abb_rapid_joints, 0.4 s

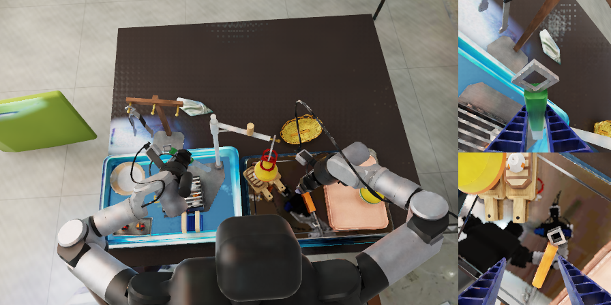R joints -68 -81 77 -101 78 -54 88, 364 -260 131, 9 32 -94, 55 -80 -22, 70. L joints -49 60 -46 -125 27 80 -25, 483 180 223, 73 1 -68, 47 -73 50, 22. Camera 6 25 1356, 38 -2 -92, -7 -100 -1
T_ROB_R: MoveAbsJ [-68.5,-81.2,77.0,-101.3,77.6,-53.5,87.6], vmax, fine, tool0;
T_ROB_R: g_MoveTo 70.2;
T_ROB_L: MoveAbsJ [-49.1,60.4,-45.9,-125.4,27.4,79.8,-24.7], vmax, fine, tool0;
T_ROB_L: g_MoveTo 21.8;

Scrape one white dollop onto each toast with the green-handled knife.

T_ROB_R: MoveAbsJ [-74.8,-74.3,81.2,-97.8,82.9,-65.9,105.2], vmax, fine, tool0;
T_ROB_R: g_MoveTo 58.3;
T_ROB_L: MoveAbsJ [-51.1,62.0,-51.6,-122.8,18.8,73.1,-14.0], vmax, fine, tool0;
T_ROB_L: g_MoveTo 0.0;
